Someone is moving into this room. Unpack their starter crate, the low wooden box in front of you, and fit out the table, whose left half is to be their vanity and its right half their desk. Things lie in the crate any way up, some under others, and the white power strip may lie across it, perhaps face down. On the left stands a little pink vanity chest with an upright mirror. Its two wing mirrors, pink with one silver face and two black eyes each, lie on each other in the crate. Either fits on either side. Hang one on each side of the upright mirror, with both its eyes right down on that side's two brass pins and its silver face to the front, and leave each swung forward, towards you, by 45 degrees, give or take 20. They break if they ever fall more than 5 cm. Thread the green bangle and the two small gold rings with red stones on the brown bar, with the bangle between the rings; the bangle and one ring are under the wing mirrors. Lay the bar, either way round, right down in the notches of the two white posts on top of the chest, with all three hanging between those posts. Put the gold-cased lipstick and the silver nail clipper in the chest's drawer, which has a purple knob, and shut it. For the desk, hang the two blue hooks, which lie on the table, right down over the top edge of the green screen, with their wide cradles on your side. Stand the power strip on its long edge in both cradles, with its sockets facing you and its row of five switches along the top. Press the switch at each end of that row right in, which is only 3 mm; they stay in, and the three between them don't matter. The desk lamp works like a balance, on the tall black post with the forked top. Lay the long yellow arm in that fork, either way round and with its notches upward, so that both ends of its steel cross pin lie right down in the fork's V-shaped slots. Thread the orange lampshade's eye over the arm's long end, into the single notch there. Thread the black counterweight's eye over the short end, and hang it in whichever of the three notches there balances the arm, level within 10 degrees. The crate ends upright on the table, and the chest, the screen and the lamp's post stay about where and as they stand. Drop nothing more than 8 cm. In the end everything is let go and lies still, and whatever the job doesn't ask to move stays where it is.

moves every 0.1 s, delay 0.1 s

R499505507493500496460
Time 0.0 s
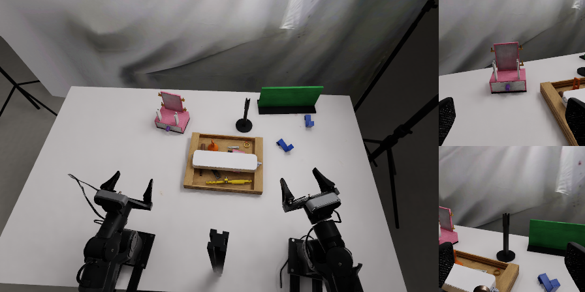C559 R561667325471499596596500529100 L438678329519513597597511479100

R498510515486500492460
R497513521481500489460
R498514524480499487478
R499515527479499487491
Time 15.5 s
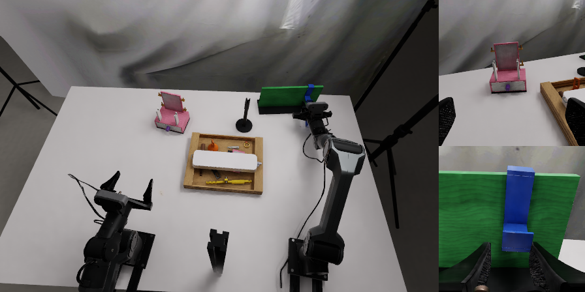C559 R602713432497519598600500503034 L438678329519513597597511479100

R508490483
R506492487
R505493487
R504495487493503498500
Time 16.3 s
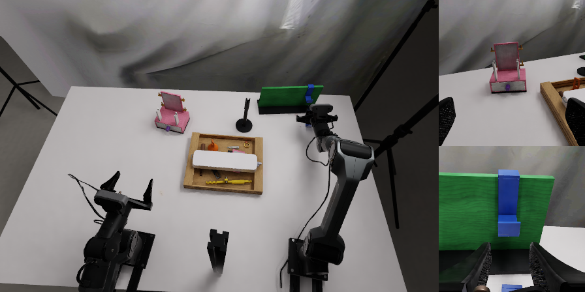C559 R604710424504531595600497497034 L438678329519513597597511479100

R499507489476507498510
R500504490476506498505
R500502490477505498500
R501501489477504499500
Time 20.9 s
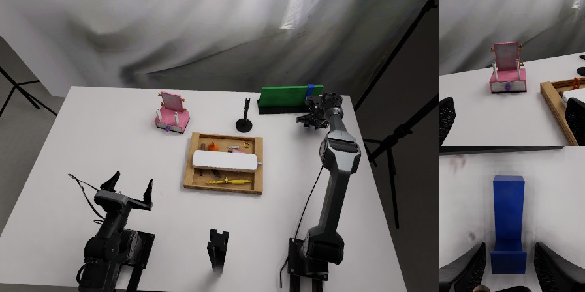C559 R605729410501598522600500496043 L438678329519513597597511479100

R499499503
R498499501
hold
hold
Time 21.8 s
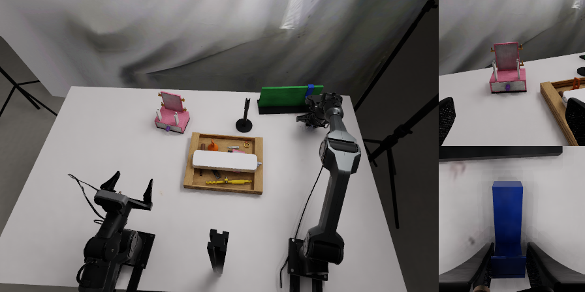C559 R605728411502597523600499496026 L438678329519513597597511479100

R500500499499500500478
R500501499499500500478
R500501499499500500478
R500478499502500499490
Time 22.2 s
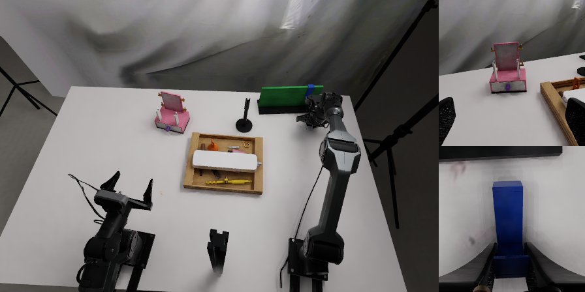C559 R605728411502597523600499496023 L438678329519513597597511479100

R500456499505500499490
R495452498509499499490
R490456498513499499490
R482469498516499500490
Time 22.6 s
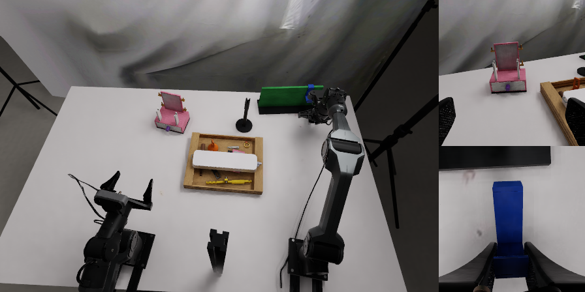C559 R605718411502596528600499496023 L438678329519513597597511479100

R476479501519499501490
R469482508522499501490
R466481514525499501490
R464479520527499501490
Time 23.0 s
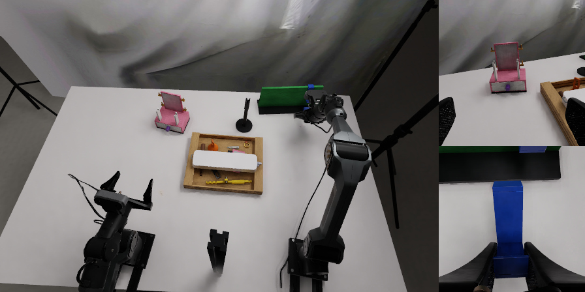C559 R597713410502590544600499498023 L438678329519513597597511479100

R464479522528499502490
R466479523528499502490
R467479523528499502490
R468479523527499502490
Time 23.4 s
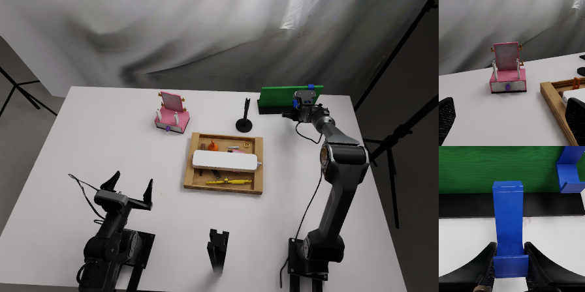C559 R585710416501575566600499500023 L438678329519513597597511479100

R468479522528499502490
R469479520528499502490
R472483517526499502490
R481490512518500502490
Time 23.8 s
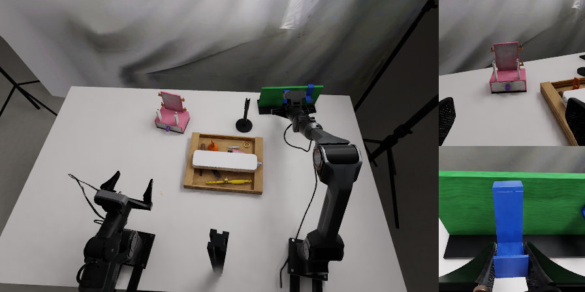C559 R575705424499553585600499502023 L438678329519513597597511479100

R485493509516500502490
R487493508515500502490
R488493508515500502490
R489494506512500501490
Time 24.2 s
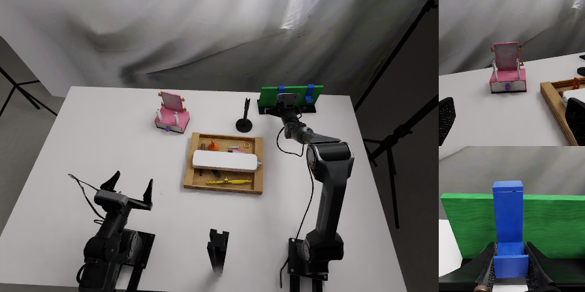C559 R569703428498537593600500503023 L438678329519513597597511479100

R491496505511500501490
R493497505511500501490
R495498505511500501490
R495498505511500501490
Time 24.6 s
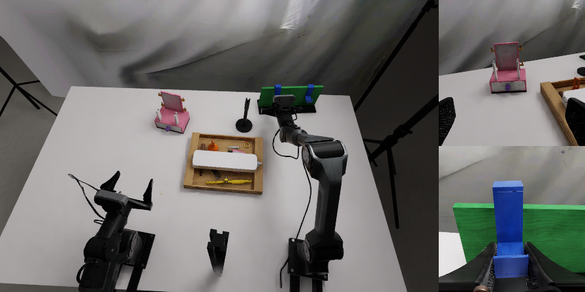C559 R566703430497527596600500503023 L438678329519513597597511479100

R494496505512500501490
R494494504510500501490
R496492503507500501490
R498492502505500501490
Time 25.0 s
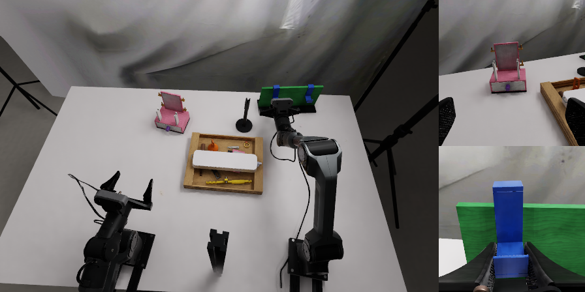C559 R564705431497520598600499503023 L438678329519513597597511479100

R500492502504500500490
R500493502503500500490
R500493501
R500494501
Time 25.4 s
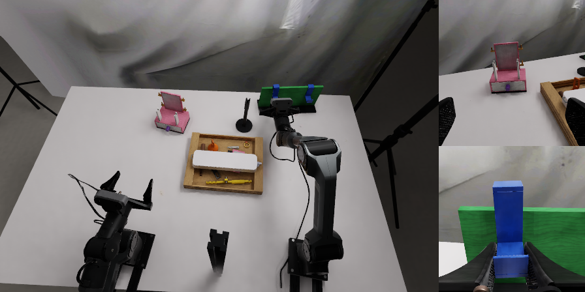C559 R564704431497518598600500503023 L438678329519513597597511479100

R500496500
R500497500
hold
hold
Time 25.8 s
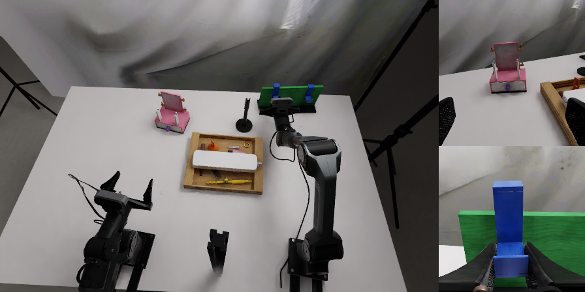C559 R564703431497516599600500503023 L438678329519513597597511479100

hold
R499503508501501502490
R498506514501501504490
R497508517500501505490
R498509511499501504490
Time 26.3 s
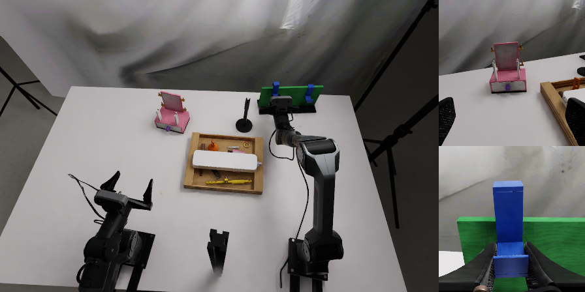C559 R564702434497514599600501503023 L438678329519513597597511479100

R499510508498501503490
R499511508498501502490
R500511506
R500513503497500501490
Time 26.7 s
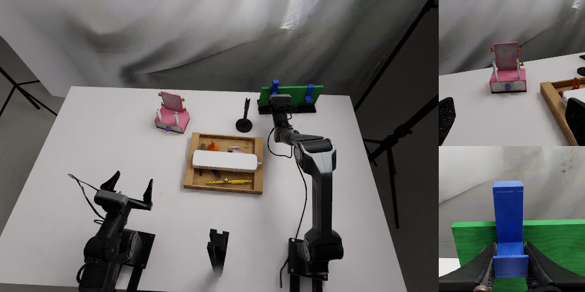C559 R564703438497513599600504502023 L438678329519513597597511479100

R500515501497500501490
R500516500497500501490
R500518500497500500490
R500519500
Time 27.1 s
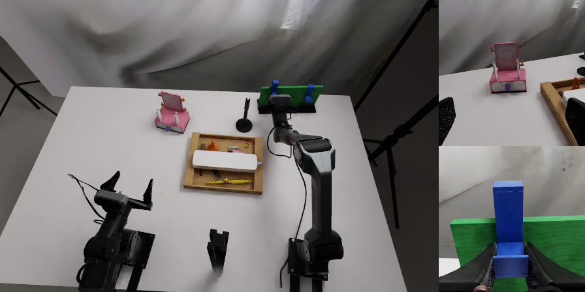C559 R564705438498513599600504502023 L438678329519513597597511479100

R500514500
R500507500
R500503501
R500503500
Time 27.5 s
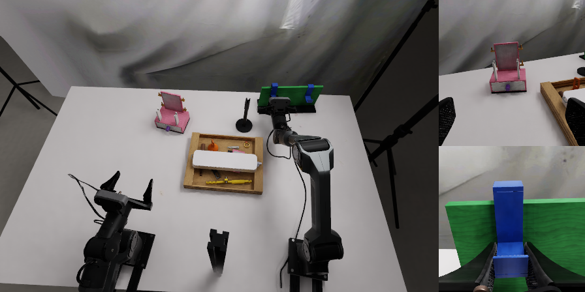C559 R564709438498515599600504502023 L438678329519513597597511479100

R500503500
R501504500
R500503500
hold
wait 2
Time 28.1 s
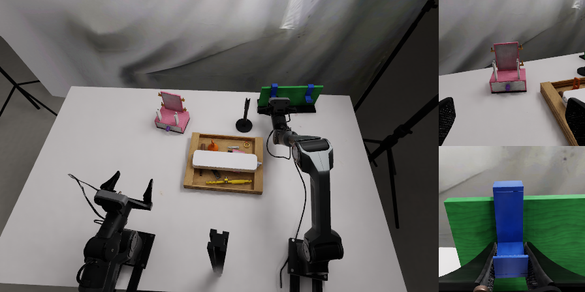C559 R564710438498515599600504502023 L438678329519513597597511479100

hold
R500505500
R500510500
R500508500 L508500504495505504500
R500505500 L517500508491510507500
L524499511488514510500
L526496513489516511500
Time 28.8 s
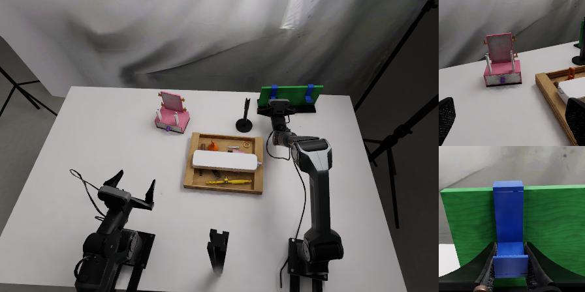C559 R564712438498515599600505502023 L440680330524522594595514472100

R500500500500500500514 L528496514489516510500
R500500500500500500512 L529496516489516510500
R500500496500500500509 L530498517489516510500
R500500492 L531499518489516510500
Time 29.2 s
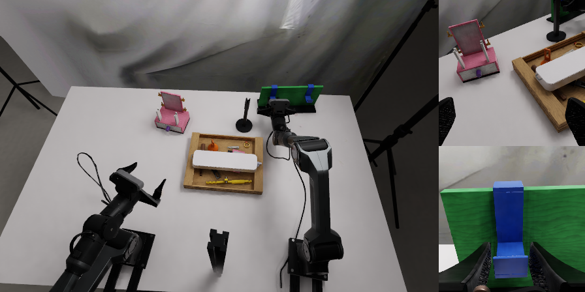C559 R564712438498515599600505501034 L449681334537540584586521453100

R501499477 L530501518490515509500
R502496465 L530503516490515508500
R501492466 L525503512492512506500
R500490476 L528506514491514507500
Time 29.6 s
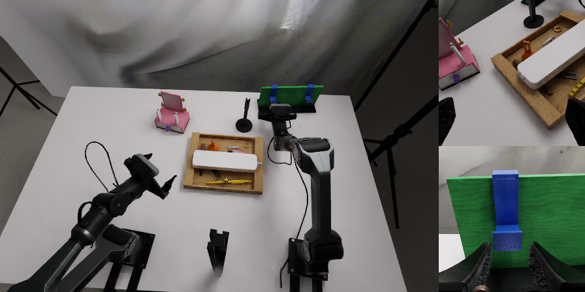C559 R564713431498516599600504501034 L458681340544553572574525437100

R499491483 L532508517490515508500
R499493487 L536511520489518509500
R499495487 L538512520488519509500
R499496491 L527509513492513506500
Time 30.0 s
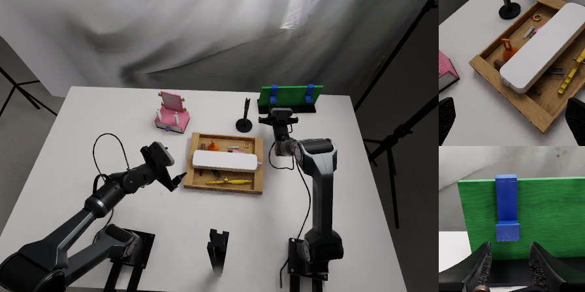C559 R565711425498515599600504501034 L468685346548566558560524423100

R502491481494499500500 L524510511493512505500
R505487469488499499500 L524511512492512505500
R506487466486498499500 L525511513492513505500
R507488464485498499500 L526512513492514504500
